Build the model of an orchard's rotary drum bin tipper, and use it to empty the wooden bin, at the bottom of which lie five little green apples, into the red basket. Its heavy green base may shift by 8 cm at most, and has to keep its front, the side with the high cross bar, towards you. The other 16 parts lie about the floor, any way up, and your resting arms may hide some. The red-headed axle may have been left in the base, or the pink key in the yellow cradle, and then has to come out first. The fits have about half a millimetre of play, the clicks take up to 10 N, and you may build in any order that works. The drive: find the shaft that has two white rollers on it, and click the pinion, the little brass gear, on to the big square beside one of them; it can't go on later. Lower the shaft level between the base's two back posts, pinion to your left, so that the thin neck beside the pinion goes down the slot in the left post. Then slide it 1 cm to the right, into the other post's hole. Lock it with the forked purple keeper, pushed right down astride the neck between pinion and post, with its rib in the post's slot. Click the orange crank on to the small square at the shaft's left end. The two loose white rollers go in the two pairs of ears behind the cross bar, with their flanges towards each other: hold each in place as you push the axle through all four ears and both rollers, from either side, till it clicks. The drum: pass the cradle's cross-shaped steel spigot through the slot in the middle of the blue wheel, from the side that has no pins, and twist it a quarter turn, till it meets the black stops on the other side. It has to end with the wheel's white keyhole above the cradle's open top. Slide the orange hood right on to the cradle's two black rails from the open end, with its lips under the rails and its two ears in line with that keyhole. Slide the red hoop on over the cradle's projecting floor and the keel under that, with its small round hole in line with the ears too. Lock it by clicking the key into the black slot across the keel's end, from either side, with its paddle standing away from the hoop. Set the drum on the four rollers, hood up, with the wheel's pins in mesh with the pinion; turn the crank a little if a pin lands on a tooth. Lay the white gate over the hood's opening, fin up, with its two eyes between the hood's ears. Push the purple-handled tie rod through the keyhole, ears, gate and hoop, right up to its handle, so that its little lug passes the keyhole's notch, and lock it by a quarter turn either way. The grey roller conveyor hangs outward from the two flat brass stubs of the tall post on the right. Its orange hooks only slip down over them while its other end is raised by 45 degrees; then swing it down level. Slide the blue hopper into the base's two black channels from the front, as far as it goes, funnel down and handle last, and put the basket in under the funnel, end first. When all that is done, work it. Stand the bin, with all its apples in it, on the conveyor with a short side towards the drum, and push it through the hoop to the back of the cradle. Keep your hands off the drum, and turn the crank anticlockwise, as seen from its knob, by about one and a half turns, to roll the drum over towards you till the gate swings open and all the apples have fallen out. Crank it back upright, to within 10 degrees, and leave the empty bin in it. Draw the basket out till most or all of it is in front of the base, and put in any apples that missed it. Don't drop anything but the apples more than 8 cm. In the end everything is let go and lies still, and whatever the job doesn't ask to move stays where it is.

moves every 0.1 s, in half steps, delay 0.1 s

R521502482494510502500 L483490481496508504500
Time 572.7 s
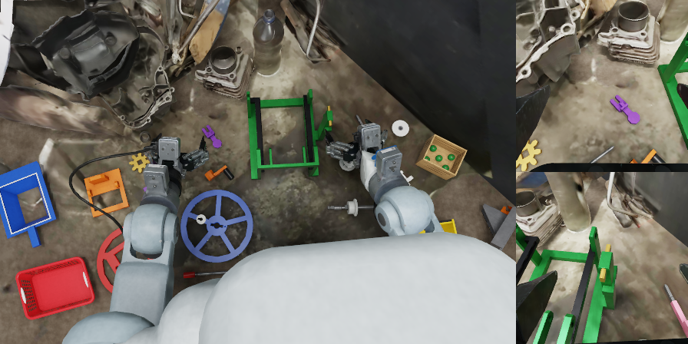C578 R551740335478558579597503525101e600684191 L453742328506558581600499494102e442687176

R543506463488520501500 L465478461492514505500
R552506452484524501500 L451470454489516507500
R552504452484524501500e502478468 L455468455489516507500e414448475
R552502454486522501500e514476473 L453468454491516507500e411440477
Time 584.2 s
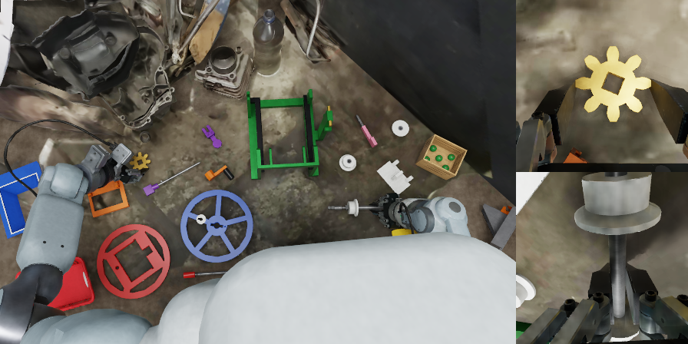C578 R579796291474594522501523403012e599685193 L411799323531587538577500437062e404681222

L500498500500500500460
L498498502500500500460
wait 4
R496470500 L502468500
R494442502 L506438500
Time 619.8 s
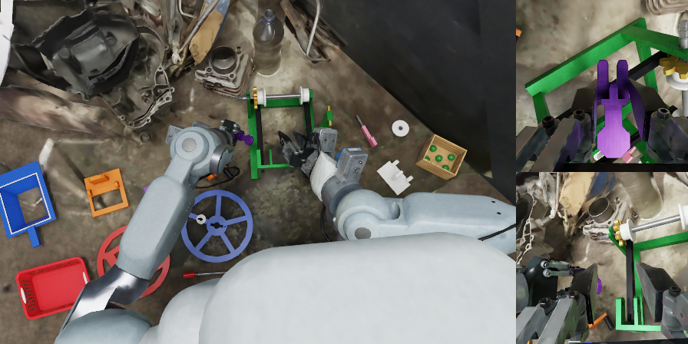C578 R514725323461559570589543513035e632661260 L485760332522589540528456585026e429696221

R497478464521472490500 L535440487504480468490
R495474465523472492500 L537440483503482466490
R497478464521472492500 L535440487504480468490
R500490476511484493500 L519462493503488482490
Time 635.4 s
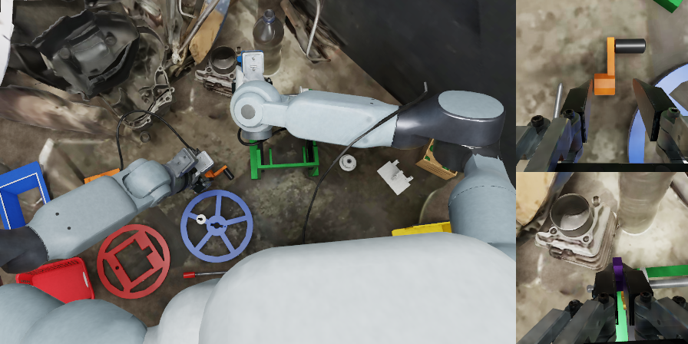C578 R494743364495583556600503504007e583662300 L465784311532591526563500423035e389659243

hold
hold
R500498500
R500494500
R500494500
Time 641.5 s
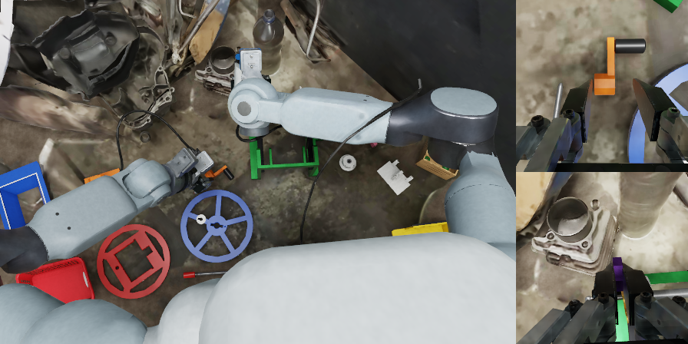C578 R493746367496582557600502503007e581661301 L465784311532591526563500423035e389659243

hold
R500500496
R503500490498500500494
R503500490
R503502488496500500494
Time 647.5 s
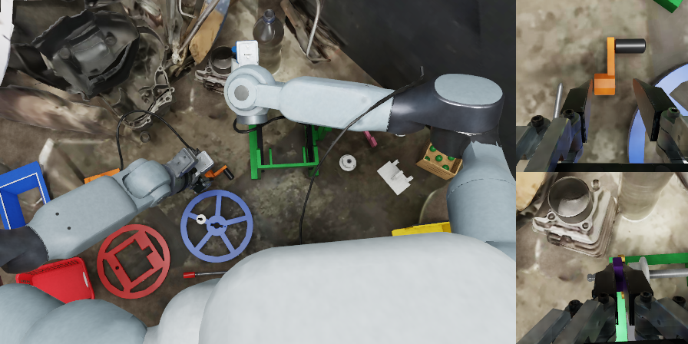C578 R493743362497588546600501505007e580656305 L465784311532591526563500423035e389659243

R494494502
R494496502e502490506
R496498502e502490504
R496496504
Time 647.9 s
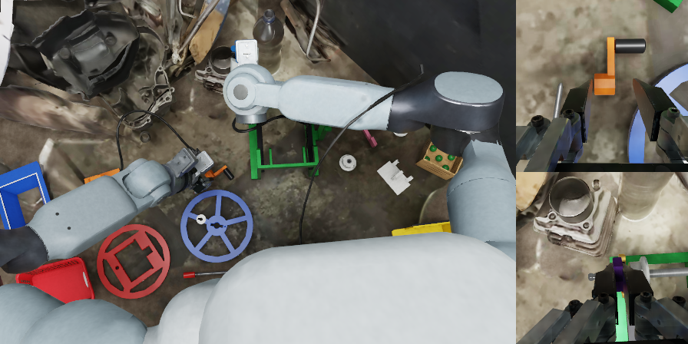C578 R492742362497589546600500505007e580655305 L465784311532591526563500423035e389659243

R496498502
R496498502
hold
hold
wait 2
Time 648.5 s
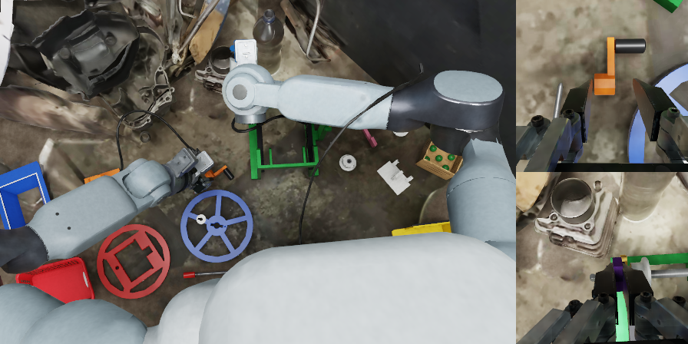C578 R492742362497588547600501505007e580654306 L465784311532591526563500423035e389659243

hold
R512482499 L512486521510510499540
R524464498 L523474544520520498540
R544464495 L528466554522524496539
R555474490 L528468552522524496520
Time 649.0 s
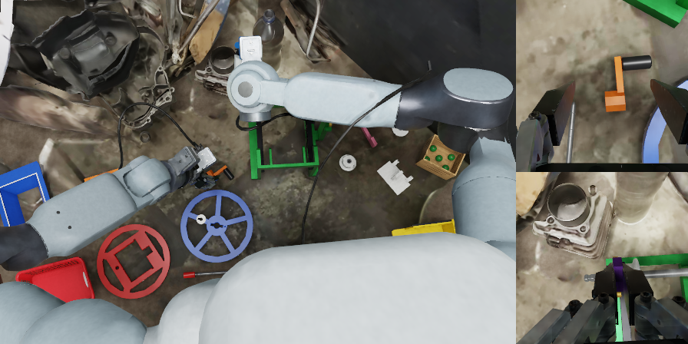C578 R495738362497588547600501505007e584652305 L468781317536588531556507417070e389658244

R563482485 L524470552522524496509
R561480485 L524470550520524496500
R559480486 L522470554522522498500
R561480487 L524470554522522498500
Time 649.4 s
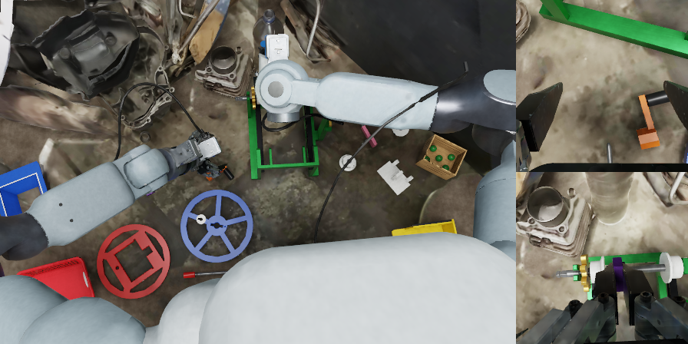C578 R508734360497588547600500505007e596649303 L473774328545581538541519411084e390657248

R559480486 L526470550520524496500
R559480486 L522470554522524496500
R559480486 L520470556522522498500
R561480487 L520472552520522498500
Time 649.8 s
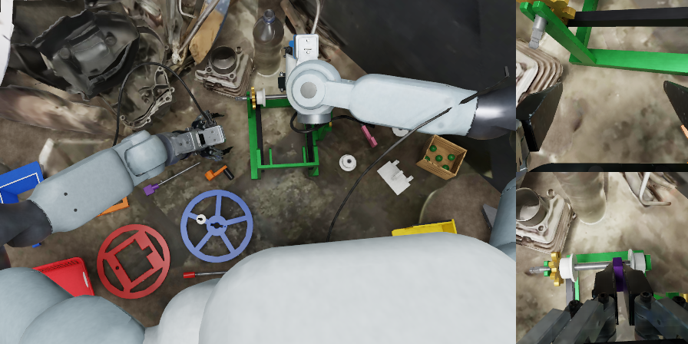C578 R522731358497588547600500505007e608645298 L479768339555573542526533409084e391657252

R535486491 L512482531512514499500e510508507
R508494495 L506488529512510499500e510510505
R494498496 L514484531514514497500
R496498498 L513482535512514497500
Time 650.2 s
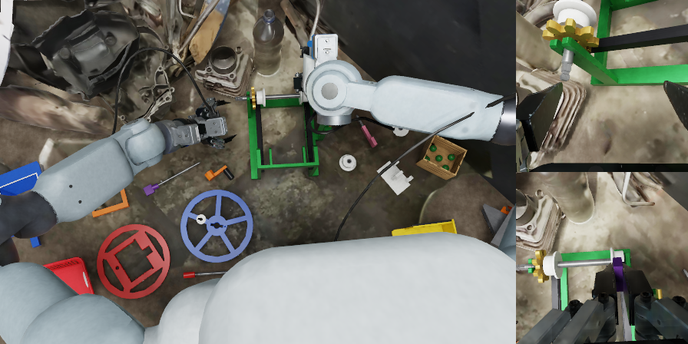C578 R528729357497588547600501505007e615643295 L483763346561567543516543411084e393658255

R496498498 L504490522508506501500
L503494516506506500500
Re504486502 L507492515506508498500
Re504486504 L505490518506508498500
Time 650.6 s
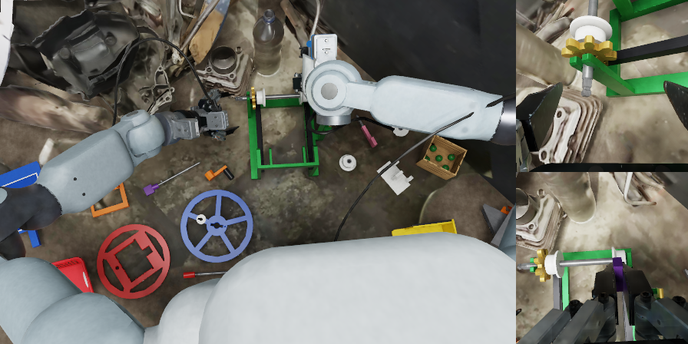C578 R527729357497588547600501505007e614643295 L485761350565563543510548413084e395659258

L503492514506506500500
L505494512506504500500
L507494511506504498500
L505494510506506498500
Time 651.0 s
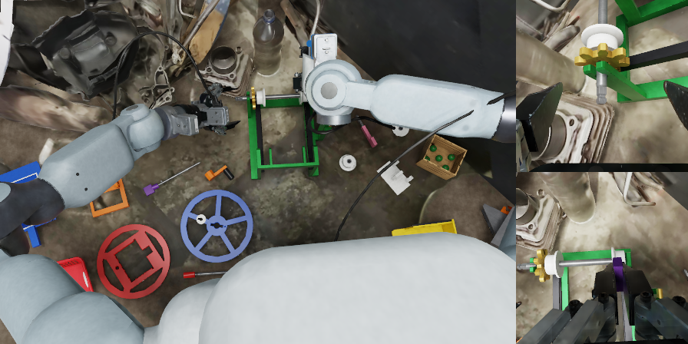C578 R528728357497588547600501505007e614641296 L487759353567561543507552415084e396659259

L501494512504506500500
L499496508
hold
hold
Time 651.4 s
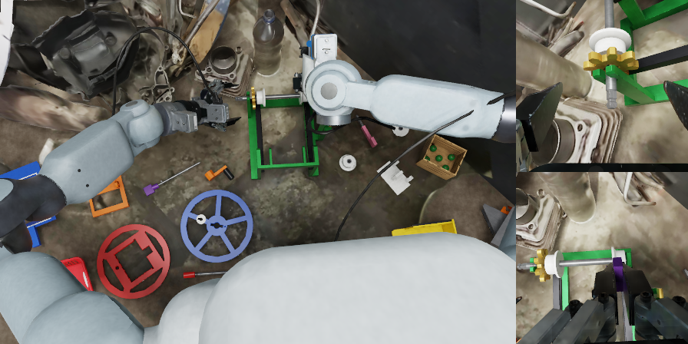C578 R527728357497588547600501505007e614641296 L487758355568560542505554416084e397659261

hold
L514514507502500500500
L523524514
L527526512502498500500
L509516509
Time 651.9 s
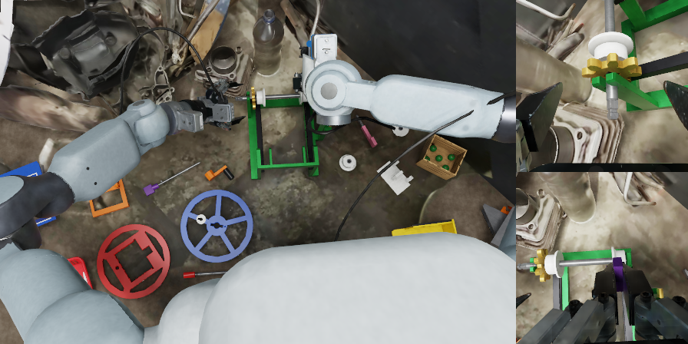C578 R527729357497588547600501505007e614641296 L491760357568559543505555417084e400661263

L508514507
L507514509
L512514507
L508512507
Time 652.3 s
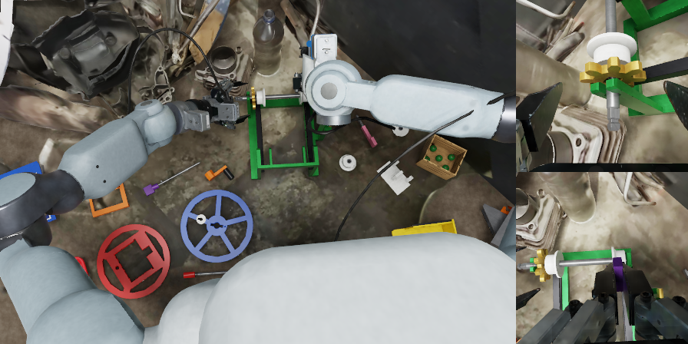C578 R527729357497588547600501505007e614641296 L493763358568559544505555417084e403663264

L508510507
L510510507
L510510505
L506508502
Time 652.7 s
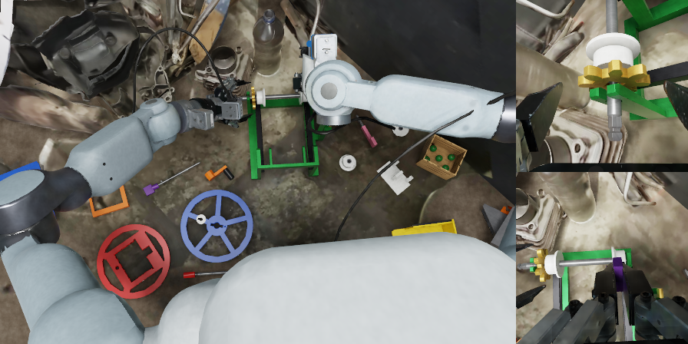C578 R527729357497588547600501505007e614641296 L495765360568559544505555417084e405665266

L502506500500500500460
L500504500500500500460
L500502500500500500460
L500500500500500500460
